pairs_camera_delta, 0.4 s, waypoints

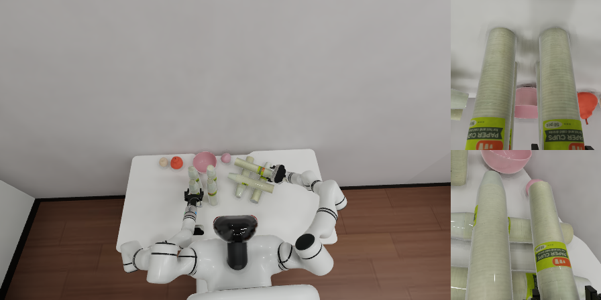R 263 137 1442, -40 -3 92, 38 -92 13, 59. L -163 217 1301, 0 -50 86, -100 1 1, 59. Camera 1406, -2 -52 -85

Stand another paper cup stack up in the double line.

R: position x=-10 y=+0 z=+22 rotation rx=+0.0 ry=+0.0 rz=-0.1 grip=+1 | L: position x=-1 y=+0 z=+0 rotation rx=+0.1 ry=+0.0 rz=-0.3 grip=+1
